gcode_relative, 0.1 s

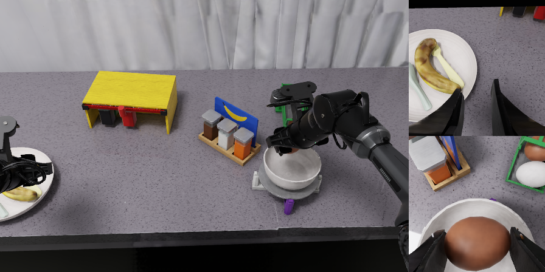R 345 -191 137, 48 14 -87, 28 -96 1, 55. L 230 339 184, 74 11 -67, 14 -99 -1, 30. Camera -251 0 726, 72 0 -69, 0 -100 0

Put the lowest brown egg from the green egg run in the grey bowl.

T1 G91 G1 X0.0 Y0.0 Z0.0 A0.0 B0.0 C0.0 S50.4
T2 G91 G1 X0.0 Y0.0 Z0.0 A0.0 B0.0 C0.0 S30.4
